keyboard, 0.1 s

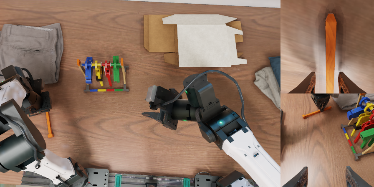R 21 689 170, -82 54 19, 23 2 97, 42. L -369 900 215, 1 100 -2, 97 0 25, 26. Camera 921, 0 96 30, 100 0 0

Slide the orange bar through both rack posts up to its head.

-
